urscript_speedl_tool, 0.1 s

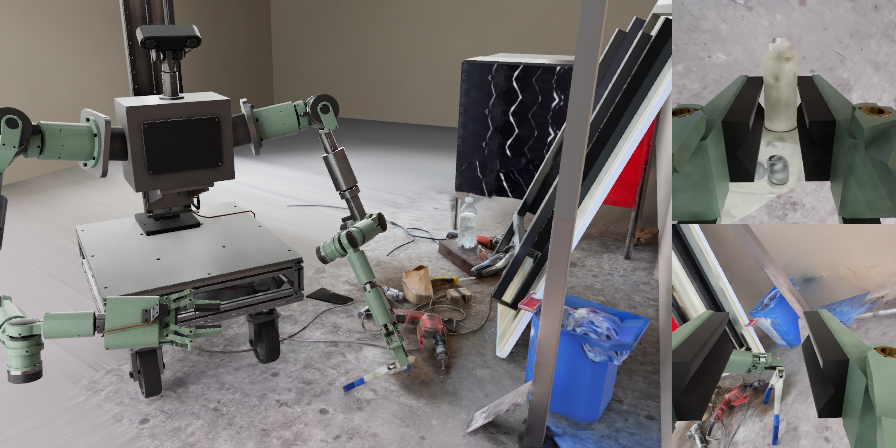R -232 557 1000, 96 8 25, 15 60 -79, 37. L 172 840 1298, 41 81 -43, -19 -38 -90, 16. Base. Camera 1028, 0 34 94, 100 0 0

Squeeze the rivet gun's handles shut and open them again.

speedl(in_tool([0.000, 0.000, 0.000, 0.00, 0.00, 0.00]), a=5) # right
rq_move(127) # right
speedl(in_tool([0.008, 0.003, 0.060, 0.08, -0.15, 0.03]), a=5) # left
rq_move(255) # left
set_base([0.000, 0.000, 0.00])
